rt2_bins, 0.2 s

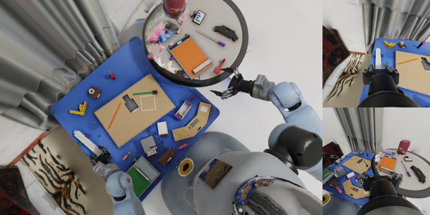R 294 -320 229, 76 24 -60, 28 -96 -2, 103. L 490 279 53, 69 3 -72, 6 -100 1, 49. Camera 267 52 1304, 10 -11 -99, -73 -69 0

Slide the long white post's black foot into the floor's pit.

0 128 128 128 128 128 128 0 137 130 120 129 128 128 137
